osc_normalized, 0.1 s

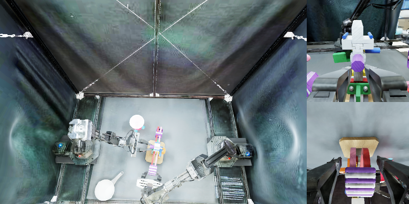R -150 7 99, 57 -10 -82, 17 99 0, 57. L 1 21 135, -13 -99 -2, -99 13 0, 19. Camera -219 16 1240, 44 -1 -90, 1 -100 1

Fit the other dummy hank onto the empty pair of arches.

[0.011, -0.006, 0.030, 0.003, 0.009, -0.007, -0.79, 0.000, 0.000, 0.000, 0.000, 0.000, 0.000, 0.74]
